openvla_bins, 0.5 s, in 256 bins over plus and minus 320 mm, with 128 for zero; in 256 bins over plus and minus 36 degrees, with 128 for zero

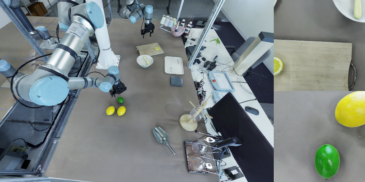R -173 28 1094, -1 58 81, -79 50 -37, 78. L 122 -656 1430, 0 58 82, -94 28 -20, 88. Camera 997, 1 -58 -81

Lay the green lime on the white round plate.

132 138 131 128 130 131 227 128 128 128 128 128 128 254
